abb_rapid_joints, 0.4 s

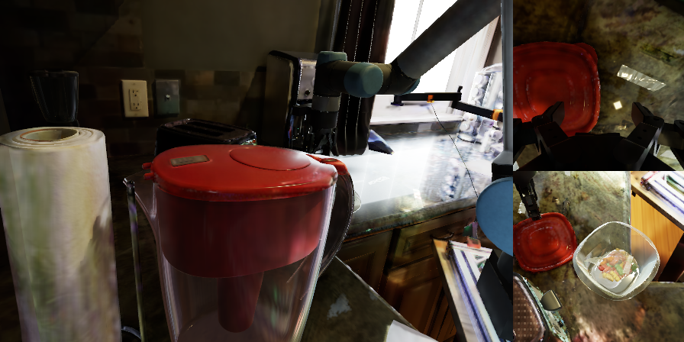R joints -226 -71 114 -133 -91 -23, 463 -287 69, -1 -1 -100, -39 -92 1, 80. Camera 358 587 370, 30 -88 -37, -94 -34 6
MoveAbsJ [-225.7,-70.8,113.6,-133.1,-90.5,-22.6], vmax, fine, tool0;
g_MoveTo 79.8;

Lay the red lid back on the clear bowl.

MoveAbsJ [-224.2,-67.8,116.2,-141.1,-93.5,-20.8], vmax, fine, tool0;
g_MoveTo 28.3;
